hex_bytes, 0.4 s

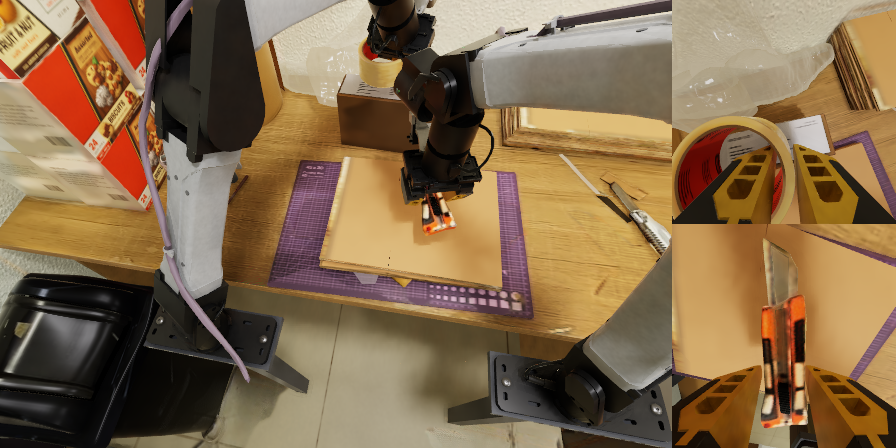R 113 481 335, -4 100 5, 100 3 8, 42. L 90 376 563, 26 84 47, 89 -1 -47, 15. Camera 581, -8 85 52, 100 9 0

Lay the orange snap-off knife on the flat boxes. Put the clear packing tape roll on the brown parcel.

80277F9F77EE7EB7FDFFF7627EE8E17FF7F880EFFF
